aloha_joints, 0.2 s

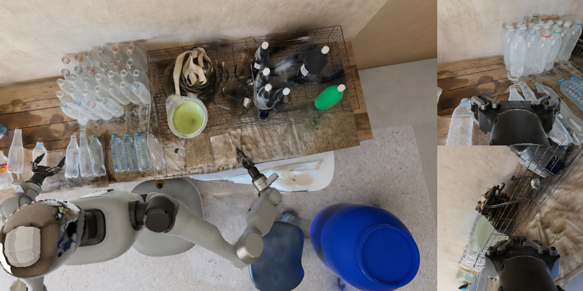R joints -128 37 54 70 98 -18 -68, 238 -551 69, 89 42 -20, 2 -46 -89, 9. L joints 128 -71 -75 -136 -29 30 31, 308 342 147, 80 -22 -56, -27 -96 -1, 102. Camera 68 -435 1415, 15 -1 -99, -12 -99 0
[2.237, -1.240, -1.308, -2.376, -0.502, 0.517, 0.540, 1.00, -2.242, 0.646, 0.940, 1.223, 1.702, -0.313, -1.190, 0.09]

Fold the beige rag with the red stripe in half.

[2.237, -1.240, -1.308, -2.376, -0.502, 0.517, 0.540, 1.00, -2.146, 0.623, 0.872, 1.111, 1.677, -0.329, -1.247, 0.00]
